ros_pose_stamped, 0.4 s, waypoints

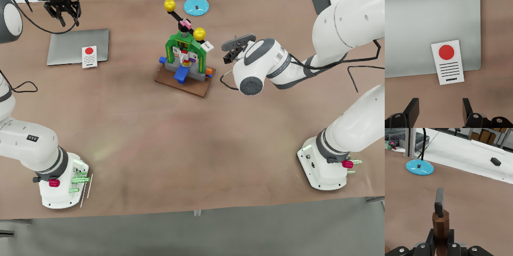R 414 -214 200, 85 -9 -51, 7 -96 28, 18. L 592 495 218, -17 0 -99, -7 -100 1, 56. Camera -315 14 1057, 41 -2 -91, -6 -100 -1
right_pose: {position: {x: 0.4139, y: -0.2137, z: 0.2000}, orientation: {x: 0.864, y: 0.098, z: 0.482, w: 0.105}}
right_gripper: {position: 0.0180}
left_pose: {position: {x: 0.5918, y: 0.4954, z: 0.2185}, orientation: {x: 0.996, y: -0.033, z: -0.086, w: 0.004}}
left_gripper: {position: 0.0565}

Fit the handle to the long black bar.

right_pose: {position: {x: 0.3444, y: -0.1004, z: 0.2134}, orientation: {x: 0.834, y: 0.231, z: 0.489, w: -0.108}}
right_gripper: {position: 0.0002}
left_pose: {position: {x: 0.5919, y: 0.4952, z: 0.2184}, orientation: {x: 0.996, y: -0.033, z: -0.086, w: 0.005}}
left_gripper: {position: 0.0567}
